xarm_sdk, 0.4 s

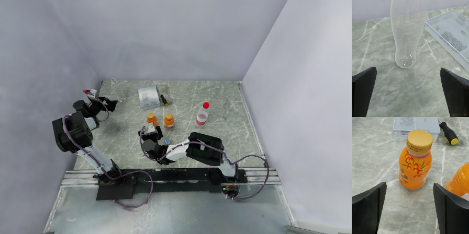R 263 130 95, 97 21 -9, 22 -97 11, 64. L 455 408 126, 93 -34 -10, -33 -94 8, 88. Camera -124 8 855, 52 -3 -85, -2 -100 2
right.set_servo_cartesian([263.4, 130.0, 94.8, 129.6, -81.4, 62.7])
right.set_gripper_position(608)
left.set_servo_cartesian([454.6, 408.0, 125.6, 141.3, -82.9, 18.9])
left.set_gripper_position(845)

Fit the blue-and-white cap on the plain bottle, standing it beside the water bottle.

right.set_servo_cartesian([252.1, 100.0, 64.9, 137.3, -59.0, 69.9])
right.set_gripper_position(569)
left.set_servo_cartesian([478.3, 407.5, 143.2, 119.3, -88.4, 38.8])
left.set_gripper_position(850)
